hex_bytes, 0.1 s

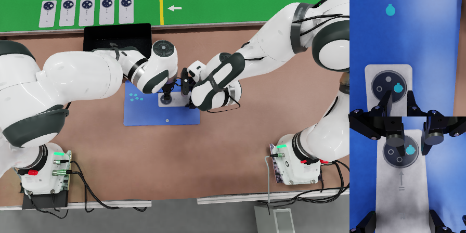R 61 1020 419, -35 94 -1, -2 0 100, 74. L -32 992 434, 0 100 1, -2 -1 100, 24. Camera 1029, 0 95 31, 100 0 0

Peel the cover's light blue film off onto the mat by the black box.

8027F97FD800800800541800800800800800800BD7
